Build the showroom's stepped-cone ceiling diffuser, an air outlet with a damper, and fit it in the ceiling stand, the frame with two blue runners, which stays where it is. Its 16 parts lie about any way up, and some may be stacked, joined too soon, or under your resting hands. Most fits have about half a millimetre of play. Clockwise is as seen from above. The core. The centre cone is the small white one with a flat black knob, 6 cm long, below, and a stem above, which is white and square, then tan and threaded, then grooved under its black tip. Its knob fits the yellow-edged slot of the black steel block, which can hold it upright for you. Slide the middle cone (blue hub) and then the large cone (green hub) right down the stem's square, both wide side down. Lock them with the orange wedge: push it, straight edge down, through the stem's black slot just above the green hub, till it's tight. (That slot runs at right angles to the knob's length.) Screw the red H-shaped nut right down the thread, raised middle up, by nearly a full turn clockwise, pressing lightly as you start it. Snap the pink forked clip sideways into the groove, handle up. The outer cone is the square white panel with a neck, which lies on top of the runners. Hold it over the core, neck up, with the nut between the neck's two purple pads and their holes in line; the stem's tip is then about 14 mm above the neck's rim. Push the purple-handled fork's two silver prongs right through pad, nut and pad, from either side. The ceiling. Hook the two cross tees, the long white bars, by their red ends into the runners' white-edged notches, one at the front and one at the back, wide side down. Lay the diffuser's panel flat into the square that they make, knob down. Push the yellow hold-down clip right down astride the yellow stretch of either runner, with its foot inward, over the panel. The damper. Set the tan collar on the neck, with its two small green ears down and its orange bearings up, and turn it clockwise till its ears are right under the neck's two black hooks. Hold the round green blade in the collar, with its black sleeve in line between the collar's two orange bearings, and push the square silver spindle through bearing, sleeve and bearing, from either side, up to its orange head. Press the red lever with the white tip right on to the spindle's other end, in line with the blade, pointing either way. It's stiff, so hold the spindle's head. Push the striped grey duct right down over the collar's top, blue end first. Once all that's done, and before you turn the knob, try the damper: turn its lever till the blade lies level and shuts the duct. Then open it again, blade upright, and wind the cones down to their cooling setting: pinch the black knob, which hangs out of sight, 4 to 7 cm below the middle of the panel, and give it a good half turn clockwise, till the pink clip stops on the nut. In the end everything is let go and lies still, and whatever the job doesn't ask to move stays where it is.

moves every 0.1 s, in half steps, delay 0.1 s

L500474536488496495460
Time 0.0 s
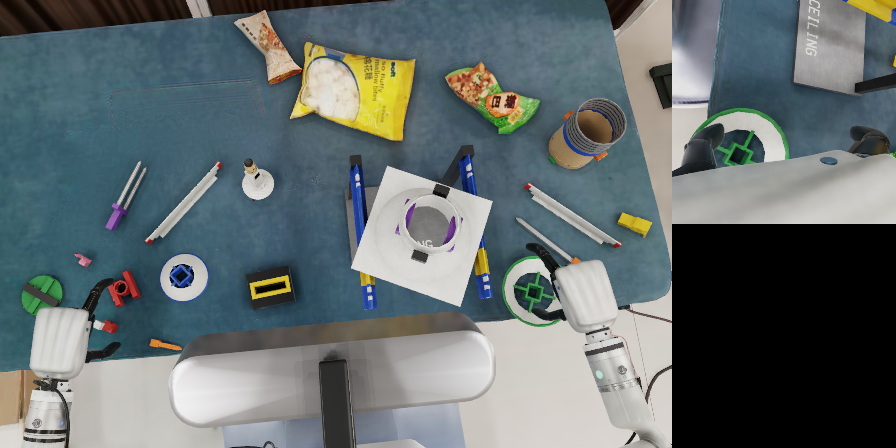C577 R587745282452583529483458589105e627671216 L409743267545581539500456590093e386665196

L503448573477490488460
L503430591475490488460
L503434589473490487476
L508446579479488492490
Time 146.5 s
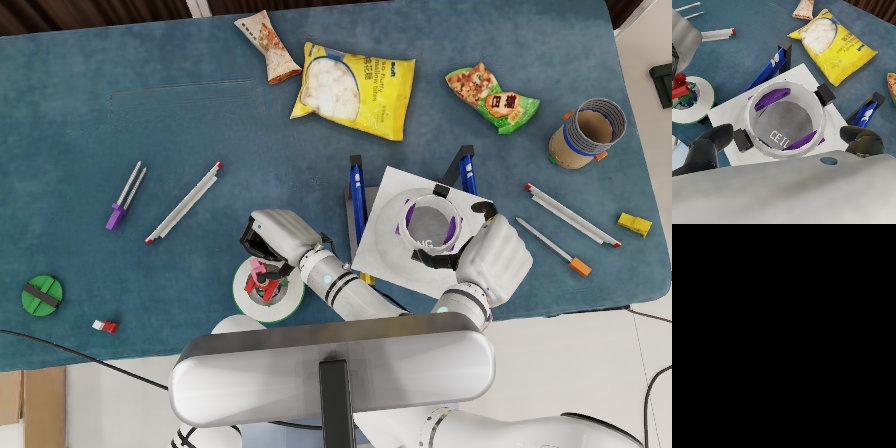C577 R541695291458577549576500565091e544606228 L472732288456586475460506592052e482657248

L504504484500494498500
L501504488
L501504494
L500502498
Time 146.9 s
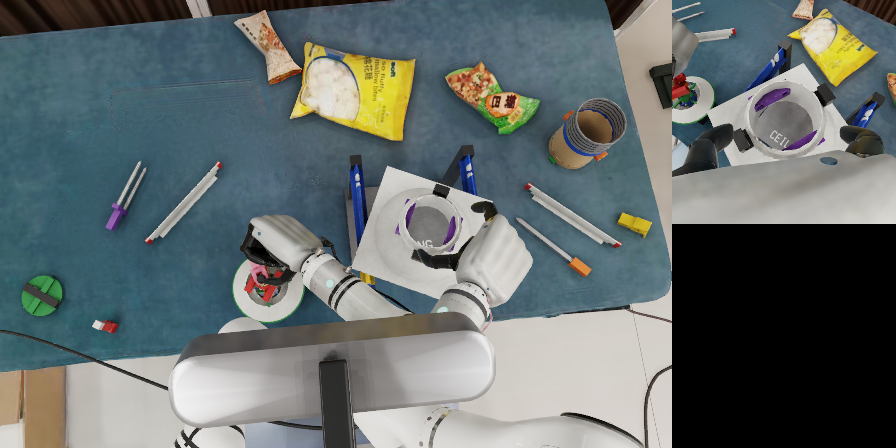C577 R541695291458577549576500565091e544606228 L472732286457587474458506590052e483658247

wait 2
L496510496
L495516493
L492514495
L492512497
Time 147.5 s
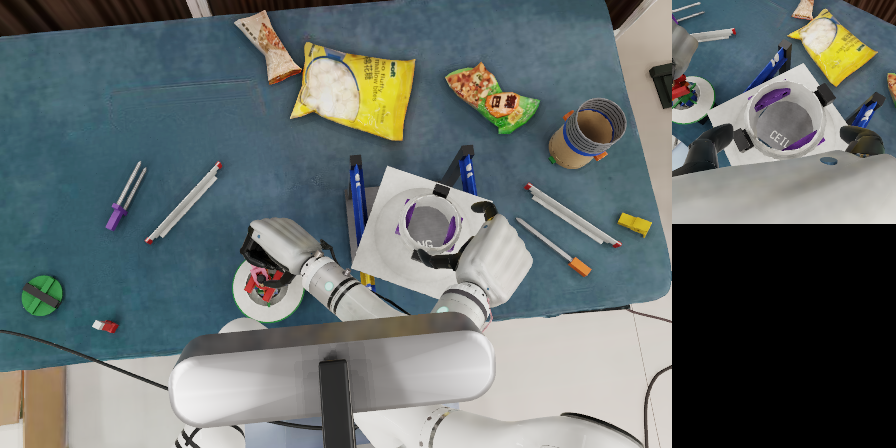C577 R541695291458577549576500565091e544606228 L471734285457587474458507590052e483659247

L492514497
L492516495
L494512497
L496508498500500502489
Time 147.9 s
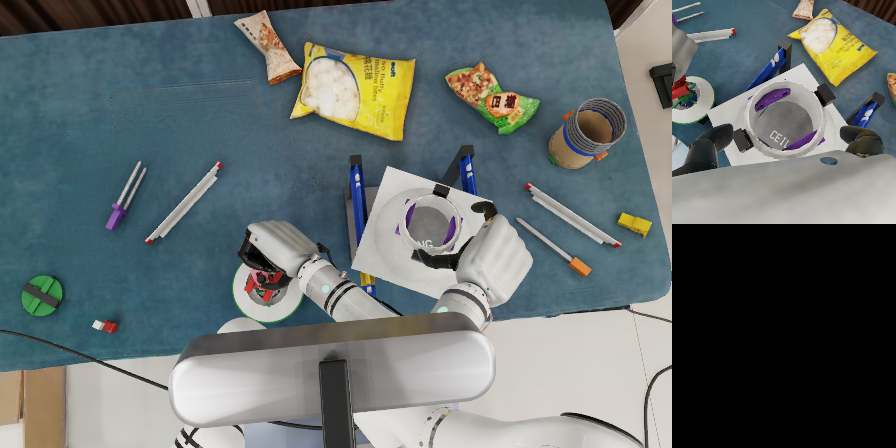C577 R541695291458577549576500565091e544606228 L470736285457587474458507590052e482660247

L498506500500500502489
L498504498500500500490
L500500498500500500493
L500500496500500500493
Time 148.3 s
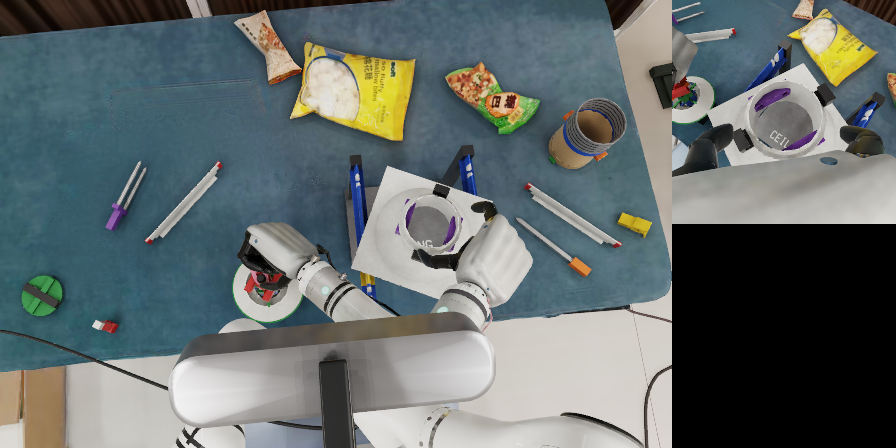C577 R541695291458577549576500565091e544606228 L470737284457587474458506590043e483661247

L502500496500500500494
L502500496500502500465
L500500496498500500465
L500502498498500500471e509492495
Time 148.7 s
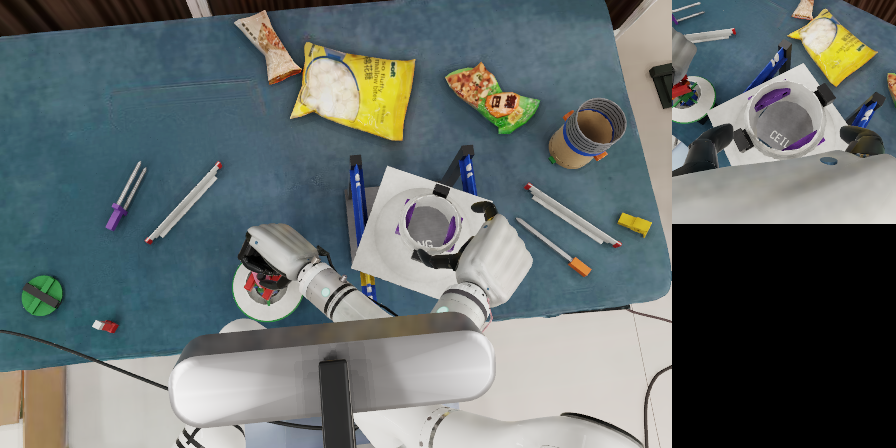C577 R541695291458577549576500565091e544606228 L470737283457586474458507590033e483661247

L500500502500500500473e509494495
L500500502500500500473
L500500502500500500473
hold
